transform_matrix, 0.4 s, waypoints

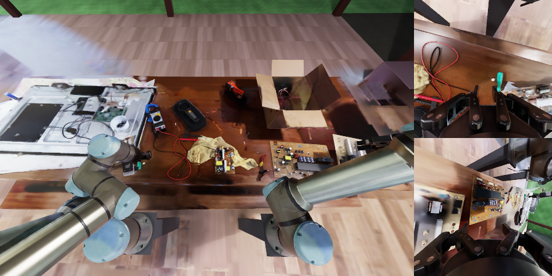R 382 -739 134, 16 70 -70, -4 71 70, 87. L 324 337 87, 22 3 -97, -22 98 -2, 38. Camera 75 2 775, 48 1 -88, 1 -100 -1
right matrix: -0.986 -0.036 0.161 0.382 0.088 0.710 0.699 -0.739 -0.140 0.703 -0.697 0.134; gripper: 0.087
left matrix: -0.950 -0.222 0.220 0.324 -0.220 0.975 0.033 0.337 -0.222 -0.017 -0.975 0.087; gripper: 0.038

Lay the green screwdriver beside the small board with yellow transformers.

right matrix: -0.986 -0.036 0.161 0.382 0.088 0.710 0.699 -0.739 -0.139 0.703 -0.697 0.134; gripper: 0.088
left matrix: -0.933 -0.256 0.253 0.297 -0.247 0.967 0.068 0.386 -0.262 0.001 -0.965 0.072
